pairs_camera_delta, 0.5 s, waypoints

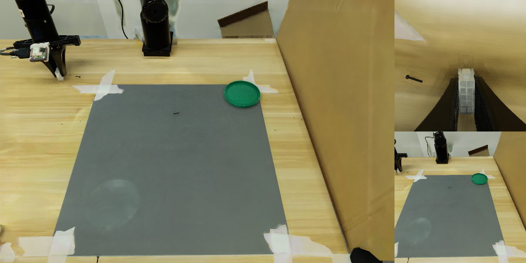R -350 -153 663, 4 78 62, -99 12 -8, 10. Camera 458, 1 -60 -80

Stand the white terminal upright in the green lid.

position x=+168 y=+52 z=-78 rotation rx=+0.4 ry=-5.2 rz=-6.6 grip=-10
